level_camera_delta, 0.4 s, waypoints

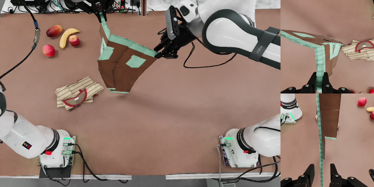R 61 590 407, -62 78 -2, -6 -2 100, 31. L -133 415 425, 0 100 0, -94 0 -35, 12. Camera 1036, -2 93 36, 100 2 0

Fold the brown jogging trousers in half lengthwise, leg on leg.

R496504496498501500469 L500500500500500500488
